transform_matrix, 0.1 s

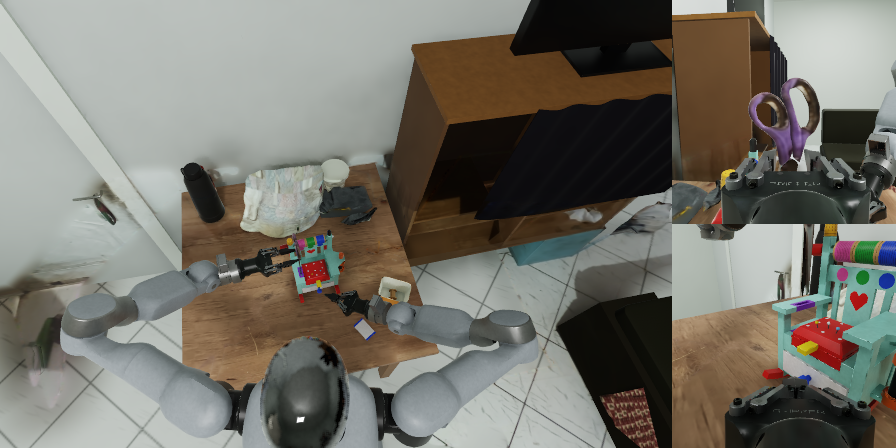R 414 -12 85, 39 84 -38, 91 -42 0, 0. L 473 89 285, 32 -95 -2, -95 -32 0, 34. Camera -81 -37 1403, 52 0 -86, 3 -100 2
right matrix: 0.157 0.906 0.393 0.414 0.343 -0.423 0.839 -0.012 0.926 0.003 -0.377 0.085; gripper: 0.000
left matrix: 0.003 -0.949 0.315 0.473 -0.023 -0.315 -0.949 0.089 1.000 -0.004 -0.023 0.285; gripper: 0.034

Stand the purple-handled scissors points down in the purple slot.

right matrix: 0.157 0.906 0.393 0.415 0.343 -0.423 0.839 -0.012 0.926 0.003 -0.378 0.085
left matrix: 0.004 -0.948 0.319 0.471 -0.026 -0.319 -0.947 0.089 1.000 -0.005 -0.026 0.267; gripper: 0.000
